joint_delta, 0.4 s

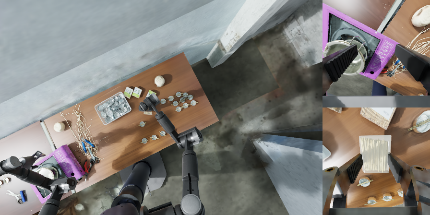R joints -48 72 66 -76 31 109 39, 550 -316 52, 1 0 -100, -35 -94 0, 50. L joints -130 -104 89 -104 24 145 -31, 455 431 203, -4 4 -100, 67 -74 -6, 74. Camera 436 -383 1431, 7 -2 -100, -33 -94 0

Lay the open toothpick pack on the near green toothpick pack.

R557539593667399442529496 L497502499501500501500500
